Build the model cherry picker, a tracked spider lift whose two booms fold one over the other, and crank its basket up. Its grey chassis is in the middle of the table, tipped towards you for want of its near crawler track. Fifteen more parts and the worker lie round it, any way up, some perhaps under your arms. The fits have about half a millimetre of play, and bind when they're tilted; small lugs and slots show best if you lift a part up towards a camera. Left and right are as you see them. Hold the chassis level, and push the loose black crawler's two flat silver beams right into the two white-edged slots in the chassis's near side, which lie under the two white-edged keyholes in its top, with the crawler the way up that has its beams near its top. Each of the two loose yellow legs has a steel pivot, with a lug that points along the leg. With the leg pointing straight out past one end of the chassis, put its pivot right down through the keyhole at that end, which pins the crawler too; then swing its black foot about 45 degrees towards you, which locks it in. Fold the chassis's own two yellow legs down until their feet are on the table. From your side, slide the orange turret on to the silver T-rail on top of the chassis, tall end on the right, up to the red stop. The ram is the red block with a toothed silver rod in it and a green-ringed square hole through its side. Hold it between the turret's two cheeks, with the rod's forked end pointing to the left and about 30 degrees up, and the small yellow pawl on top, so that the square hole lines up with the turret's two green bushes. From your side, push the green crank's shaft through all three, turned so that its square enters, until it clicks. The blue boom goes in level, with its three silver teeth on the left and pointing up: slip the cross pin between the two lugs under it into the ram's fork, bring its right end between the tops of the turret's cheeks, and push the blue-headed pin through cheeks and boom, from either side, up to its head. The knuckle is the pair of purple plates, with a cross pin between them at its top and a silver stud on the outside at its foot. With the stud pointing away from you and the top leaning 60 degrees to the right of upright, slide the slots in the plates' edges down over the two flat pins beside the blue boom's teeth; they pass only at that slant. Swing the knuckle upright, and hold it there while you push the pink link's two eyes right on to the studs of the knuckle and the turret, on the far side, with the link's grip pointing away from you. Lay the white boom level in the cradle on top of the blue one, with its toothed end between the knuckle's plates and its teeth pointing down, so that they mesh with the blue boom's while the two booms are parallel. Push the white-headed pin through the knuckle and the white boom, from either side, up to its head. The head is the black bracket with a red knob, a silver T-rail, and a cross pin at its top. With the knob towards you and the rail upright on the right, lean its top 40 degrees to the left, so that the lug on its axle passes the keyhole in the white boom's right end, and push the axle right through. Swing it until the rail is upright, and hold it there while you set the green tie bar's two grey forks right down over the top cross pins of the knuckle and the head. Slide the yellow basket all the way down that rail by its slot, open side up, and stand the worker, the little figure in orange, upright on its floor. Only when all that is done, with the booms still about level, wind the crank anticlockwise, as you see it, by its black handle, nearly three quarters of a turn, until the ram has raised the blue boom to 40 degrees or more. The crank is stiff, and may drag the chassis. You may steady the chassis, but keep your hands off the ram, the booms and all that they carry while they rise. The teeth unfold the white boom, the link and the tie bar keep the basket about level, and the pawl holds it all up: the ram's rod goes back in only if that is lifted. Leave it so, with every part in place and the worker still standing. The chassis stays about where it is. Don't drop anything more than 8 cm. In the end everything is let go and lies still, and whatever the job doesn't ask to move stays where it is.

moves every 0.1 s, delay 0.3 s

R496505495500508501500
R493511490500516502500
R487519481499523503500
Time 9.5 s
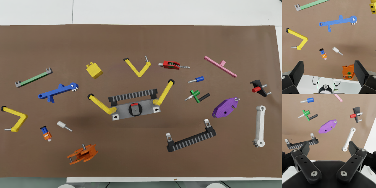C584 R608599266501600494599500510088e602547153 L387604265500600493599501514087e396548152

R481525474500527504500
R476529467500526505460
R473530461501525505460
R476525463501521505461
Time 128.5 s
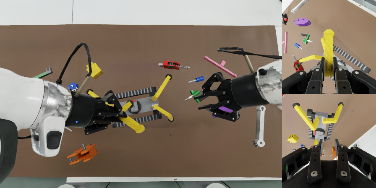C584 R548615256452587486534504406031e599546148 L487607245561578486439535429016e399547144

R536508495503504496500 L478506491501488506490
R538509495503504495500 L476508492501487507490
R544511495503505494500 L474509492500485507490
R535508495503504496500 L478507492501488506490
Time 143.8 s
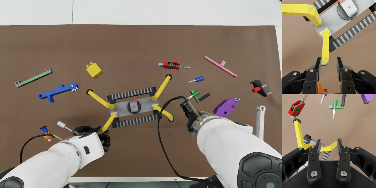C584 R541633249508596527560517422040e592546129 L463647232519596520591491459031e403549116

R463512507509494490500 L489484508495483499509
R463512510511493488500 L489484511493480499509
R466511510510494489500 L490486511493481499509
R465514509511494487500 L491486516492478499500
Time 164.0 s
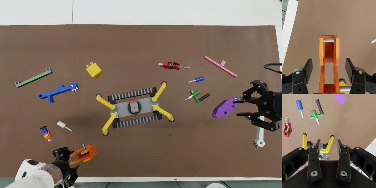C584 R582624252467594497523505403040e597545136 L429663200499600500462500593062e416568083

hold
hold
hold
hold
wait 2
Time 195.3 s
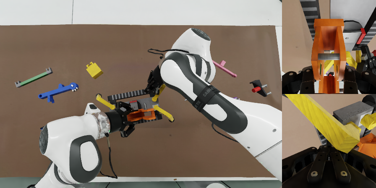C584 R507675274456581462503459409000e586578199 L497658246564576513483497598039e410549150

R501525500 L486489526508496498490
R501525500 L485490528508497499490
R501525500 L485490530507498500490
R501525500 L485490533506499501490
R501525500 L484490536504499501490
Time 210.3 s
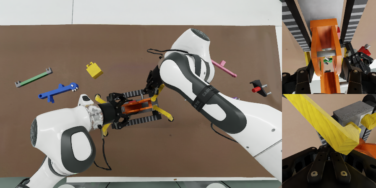C584 R505675274455581462503459409000e586579199 L490653255565574518484489598053e410549149

R501487500 L467473485499502506500
R506480504 L466477487499502506500
R511474506 L463479488498502506500
R515468509 L458477488498502506500
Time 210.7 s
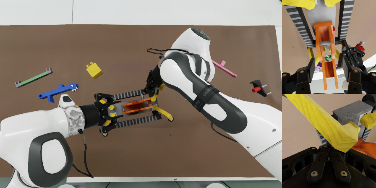C584 R505673275455581462503459409000e586579199 L478642252562576518487487598053e412548135

R515472508 L465479490498502504500
R519468510501502499500 L464478489498502504500
R522465511502503499500 L462478488498502505500
R526461513503503499500 L458477488498503506500
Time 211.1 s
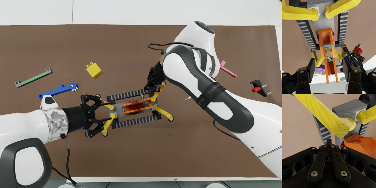C584 R507667277455581461504459409000e586578199 L468636251558580517490487599053e413549127

R523466509503503499500 L465480490499502505500
R528472511506504500540 L464478490499502504500
R534479512509506501540 L463478490499503504500
R540482515512507501540 L458476490499504505500
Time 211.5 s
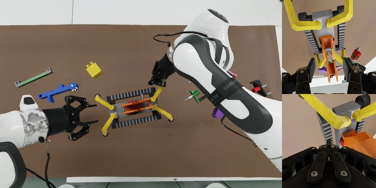C584 R512658282454581464503461408000e588576198 L457631248555582515493488599053e414549123

R535487509510506501535 L465478492499504504500
R538492506510506501523 L464478493500504504500
R540497506510507501511 L462479492500505504500
R545500508510508501500 L457478492500506504500
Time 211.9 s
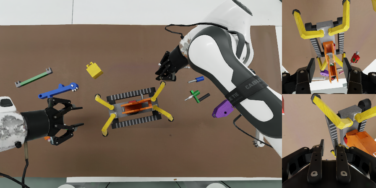C584 R521652289451584474499470405037e592572195 L446626246551585513494488599053e414550119

R539501504508507501500 L464480493500505503500
R539503504508507501500 L462481493499505504500
R539506506509507501500 L460482492499505505500
R542509508509508500500 L455481491499506505500
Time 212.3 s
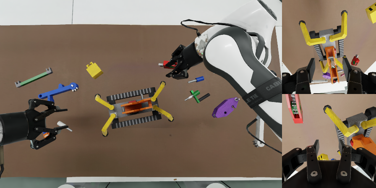C584 R532652294449585485493478403048e595568191 L435622245548587512497488599053e414550118

R535507504507506500500 L462483493500505504500
R534512504508506500500 L460486493499506505500
R533516506509506499500 L458489492499507506500
R534520508510506499500 L456490491499507506500
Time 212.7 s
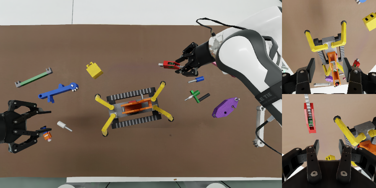C584 R543655299448585494487485402048e598566189 L423618243545589510500489599053e414550118

R529517504508505499500 L462491494499506505500
R518518501506503499500 L470500495498506504500
R508517499505502499500 L479508497498506504500
R502518499504501499500 L484513498498506504500
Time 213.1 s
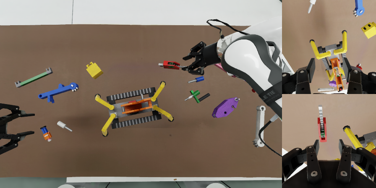C584 R551661304448585504482493402048e600566189 L411617241539592508505489599053e413550119

R499518499504501499500 L487515499498506503500
R497517500503500500500 L488515500498505503500
R497515501 L489514502498504502500
R497513501 L489512503499504502500
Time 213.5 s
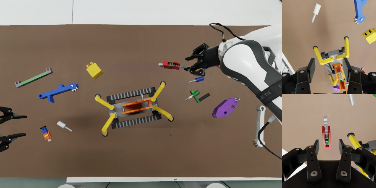C584 R553666305449586507480496402048e600566190 L407619239536593506508490599053e413550119

R498511502503501500500 L489512504500504502500
R498510502503501500500 L489512504500503503500
R497510502503500500500 L489512504500503503500
R497507501 L491509504500503502500
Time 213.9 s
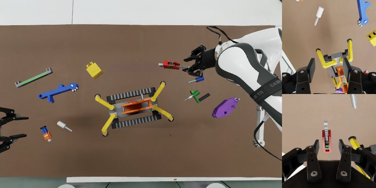C584 R553670305449586507481497402048e600567191 L406622239535594504510492599053e413549120

R498505500 L493507505500503502500
R499503500 L493505505500503502500
L494504505
L494504505
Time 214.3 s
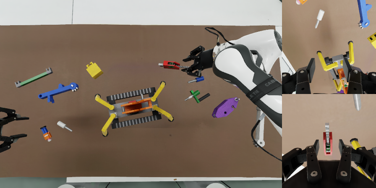C584 R552672305450586508481498402048e600568192 L405623238534594503511493599053e413549120

L494504505
L495503505
R499501498 L497502504
R500500498 L499500503
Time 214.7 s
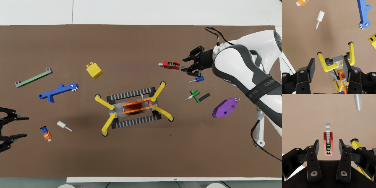C584 R552672306450586509481499402048e600568192 L404624238532595503512493599053e412549121

R501499498 L500498503
R501498499 L500497502
R501498499 L501497501
R501498499 L501498500
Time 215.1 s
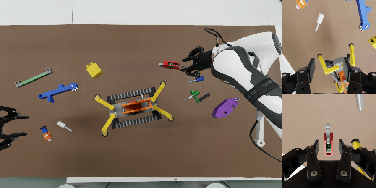C584 R552673306450586510481500402048e600568192 L403625239532595502514493599053e412549122

R501498499
R501498499 L501500498
R501498498 L501500498
R500498498 L501500498
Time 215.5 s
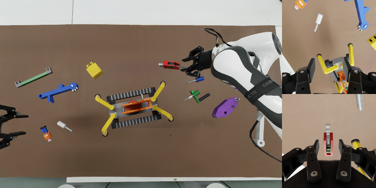C584 R552673306449586510481500402048e600568192 L403624240532595503514492599053e412549122

R500498498 L501500498
R500498498 L501500498
R500498498 L501500498
R501499498
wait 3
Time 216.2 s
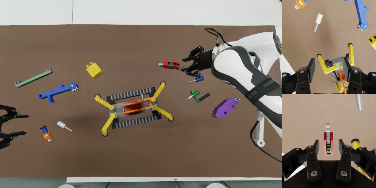C584 R552672306449586510481500402048e600568191 L403624240532595503514492599053e411549122

hold
hold
hold
R495508502
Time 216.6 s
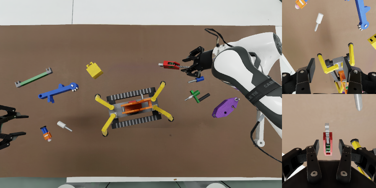C584 R552672305449586510481500402048e600568191 L403624240532595502514493599053e411549122

R491514502
R488518503
R486520506
R487521509501499500500
R488520510
R489519511
R489517512
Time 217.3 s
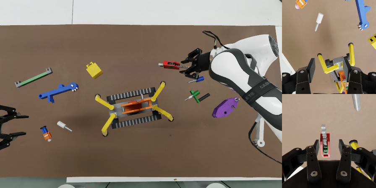C584 R550675304450586509481499402048e599568192 L403624240532595502514493599053e411549122

R489516513
R488516513
R490513513
R491511513
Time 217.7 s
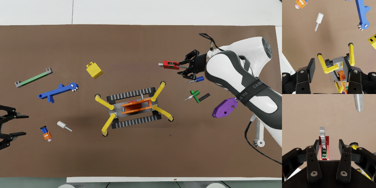C584 R549679304450586508482499402048e599570193 L403624240532595502514493599053e411549122

R492509513
R493508514
R493507514
R493507513
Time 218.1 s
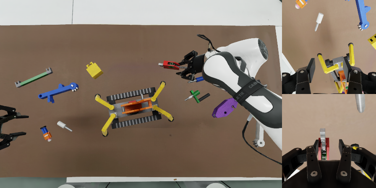C584 R548680303450586508482499402048e599571194 L403624240532595502514493599053e411549122

R495506510
R498503506
R500500503
R501498500
